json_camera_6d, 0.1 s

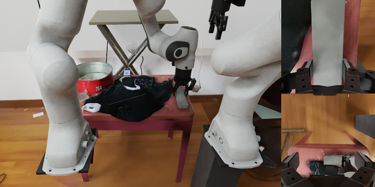R 340 -271 903, 0 82 57, 3 57 -82, 85. L 201 2 995, 0 84 55, 100 0 1, 41. Camera 584, 0 -83 -55
{"right": {"position": [0.340, -0.271, 0.903], "rotation": [1.000, -0.016, 0.027, 0.032, 0.574, -0.818], "gripper": 0.085}, "left": {"position": [0.201, 0.002, 0.995], "rotation": [-0.008, -0.546, 0.838, 1.000, -0.002, 0.007], "gripper": 0.041}}

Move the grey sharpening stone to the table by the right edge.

{"right": {"position": [0.340, -0.271, 0.903], "rotation": [1.000, -0.016, 0.027, 0.032, 0.574, -0.818], "gripper": 0.085}, "left": {"position": [0.206, 0.005, 0.997], "rotation": [-0.011, -0.549, 0.836, 1.000, -0.008, 0.008], "gripper": 0.001}}
